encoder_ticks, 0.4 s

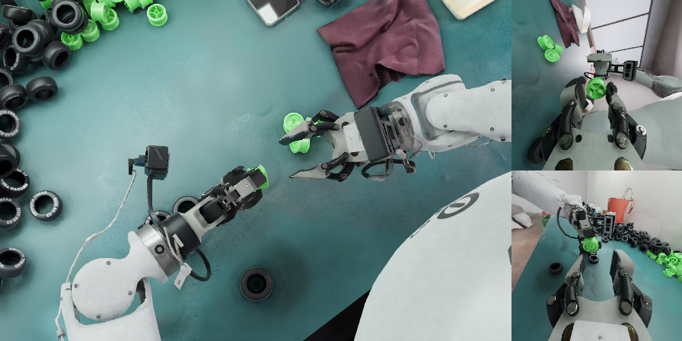R joints -73 -47 34 -90 -78 -20 -36, 316 -5 164, 31 95 8, 94 -32 15, 48. L joints 79 -63 -66 -82 -18 -27 -68, 320 56 163, 5 -99 -10, -20 -11 97, 33. Camera 142 180 961, 23 -16 -96, -58 -81 0
1216,1511,2440,1023,1163,1823,1635,48,2950,1331,1292,1119,1842,1739,1278,33

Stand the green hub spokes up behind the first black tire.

1122,1650,2493,856,1265,1943,1902,48,3005,1461,1296,860,2123,1957,1388,22
